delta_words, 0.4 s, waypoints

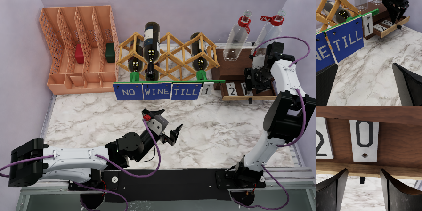R 432 830 544, -4 95 30, 100 2 8, 49. L 50 705 343, 67 -9 74, 74 0 -67, 86. Camera 941, 0 87 49, 100 0 0

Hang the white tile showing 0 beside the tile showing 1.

R right 1 down 31 away 20 tipaway 2 cw 1 tipright 1 open 1 L right 0 tipaway 0 open 1
